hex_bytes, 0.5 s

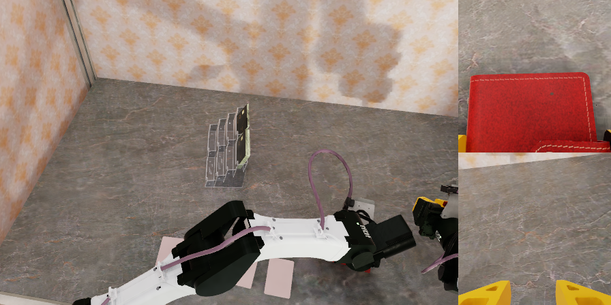R 433 771 520, 2 36 93, 99 13 -8, 27. L 260 847 477, 15 77 62, 96 2 -27, 81. Camera 868, 0 76 65, 100 0 0

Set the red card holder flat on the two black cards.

800800800800800800B248018078077F98057F9283
